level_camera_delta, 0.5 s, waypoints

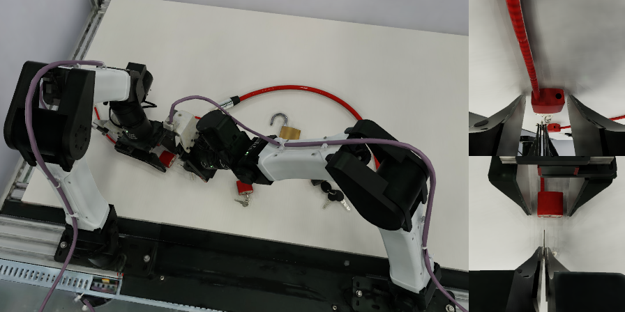R -101 824 437, -73 60 33, 42 1 91, 1. L -160 855 471, 16 98 -9, 42 2 91, 48. Camera 867, 1 87 49, 100 -1 0

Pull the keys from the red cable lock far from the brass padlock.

R647430532501522501499 L509452496500505500503
